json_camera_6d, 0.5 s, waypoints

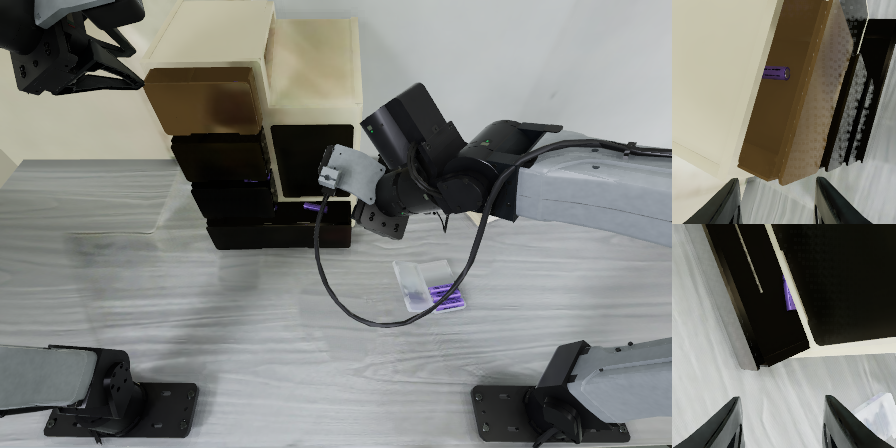R 41 -32 529, -38 6 93, 32 -93 19, 40. L -228 -173 375, 40 -1 92, 30 95 -12, 38. Camera 573, -1 -60 -80
{"right": {"position": [0.041, -0.032, 0.529], "rotation": [-0.869, -0.371, -0.329, 0.324, -0.927, 0.190], "gripper": 0.040}, "left": {"position": [-0.228, -0.173, 0.375], "rotation": [0.867, -0.323, -0.378, 0.302, 0.946, -0.117], "gripper": 0.038}}

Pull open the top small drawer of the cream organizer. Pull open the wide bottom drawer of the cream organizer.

{"right": {"position": [-0.020, -0.016, 0.550], "rotation": [-0.885, -0.134, -0.445, 0.085, -0.988, 0.128], "gripper": 0.040}, "left": {"position": [-0.198, -0.177, 0.363], "rotation": [0.875, -0.083, -0.477, 0.062, 0.996, -0.060], "gripper": 0.037}}
